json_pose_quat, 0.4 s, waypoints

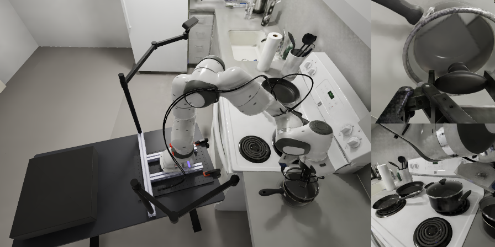R 471 -376 151, 19 -24 -95, 78 62 0, 66. Camera -135 -554 1004, 15 58 -80, 97 -25 0
{"arm": {"position": [0.471, -0.376, 0.151], "rotation": [0.142, 0.430, 0.889, -0.069], "gripper": 0.066}}

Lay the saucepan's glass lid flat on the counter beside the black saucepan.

{"arm": {"position": [0.384, -0.301, 0.152], "rotation": [0.124, 0.613, 0.774, -0.095], "gripper": 0.026}}
